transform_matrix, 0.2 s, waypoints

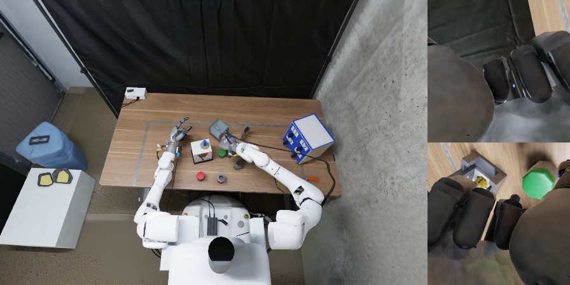R 517 -39 86, 16 -25 -96, -84 -54 0, 61, tips -65 -130 229, -62 -203 229, -27 -140 130, -8 -146 122, 9 -152 116. L 645 193 164, 37 -91 20, 85 25 -46, 96, tips -74 119 217, -79 234 214, -28 152 127, -8 157 118, 9 162 111. Camera -86 39 1314, 47 1 -88, 3 -100 1
right matrix: 0.516 -0.841 0.163 0.517 -0.804 -0.541 -0.246 -0.039 0.295 -0.004 -0.955 0.086; gripper: 0.061; thumb: -0.065 -0.130 0.229; index: -0.062 -0.203 0.229; middle: -0.027 -0.140 0.130; ring: -0.008 -0.146 0.122; little: 0.009 -0.152 0.116
left matrix: -0.372 0.851 0.370 0.645 -0.340 0.246 -0.908 0.193 -0.864 -0.463 0.198 0.164; gripper: 0.096; thumb: -0.074 0.119 0.217; index: -0.079 0.234 0.214; middle: -0.028 0.152 0.127; ring: -0.008 0.157 0.118; little: 0.009 0.162 0.111

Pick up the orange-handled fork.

right matrix: 0.483 -0.863 0.146 0.499 -0.830 -0.504 -0.238 -0.076 0.279 -0.007 -0.960 0.101; gripper: 0.064; index: -0.061 -0.203 0.229
